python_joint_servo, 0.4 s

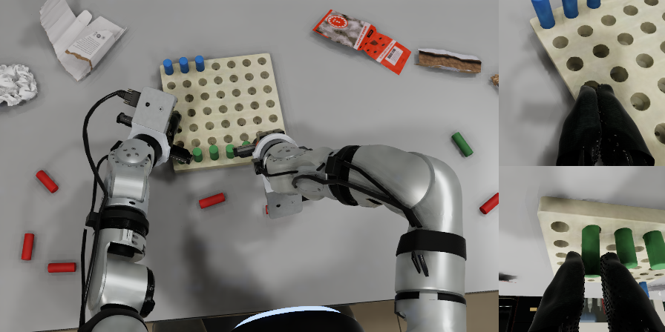R joints -83 -29 117 11 -36 2 35, 366 -34 46, 53 8 -85, -14 99 1, 12. L joints -42 15 -18 52 -11 26 -20, 437 103 23, 71 -36 -60, -46 -89 -1, 0. Camera 7 31 963, 34 -4 -94, -11 -99 0
right.servo_j([-1.442, -0.501, 2.046, 0.200, -0.623, 0.027, 0.602])
right.gripper.move(0.012)
left.servo_j([-0.738, 0.256, -0.307, 0.906, -0.194, 0.450, -0.349])
left.gripper.move(0.000)

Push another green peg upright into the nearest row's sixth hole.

right.servo_j([-1.366, -0.486, 2.089, 0.100, -0.755, 0.265, 0.660])
right.gripper.move(0.000)
left.servo_j([-0.728, 0.256, -0.310, 0.902, -0.194, 0.470, -0.346])
